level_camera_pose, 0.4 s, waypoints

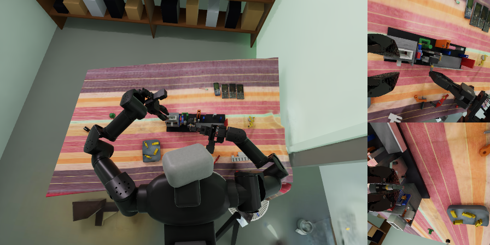R 34 1166 317, -66 68 30, -71 -70 2, 8. L -118 1059 368, 52 83 -17, 7 -24 -97, 29. Camera 1286, -1 96 30, 100 2 0
R508791329434568530429430502008 L471765342552583483507476403029

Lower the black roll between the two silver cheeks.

R508794329433568530429429501000 L471765342552583483507476403030
